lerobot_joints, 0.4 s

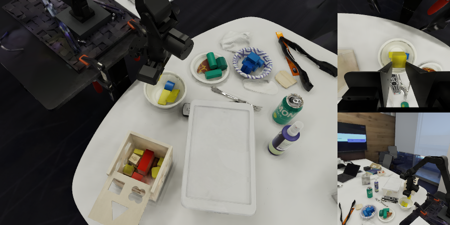R joints 3 117 69 -42 1 163, 350 18 147, 0 -2 -100, -36 93 -2, 25. Camera 724 -342 845, -32 34 -88, 74 67 0
{"j1.pos": 3.4, "j2.pos": 117.2, "j3.pos": 68.9, "j4.pos": -41.5, "j5.pos": 1.0, "j6.pos": 162.6, "grip.pos": 29}

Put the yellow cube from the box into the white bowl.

{"j1.pos": 3.4, "j2.pos": 121.1, "j3.pos": 66.6, "j4.pos": -35.5, "j5.pos": 0.8, "j6.pos": 162.8, "grip.pos": 24}
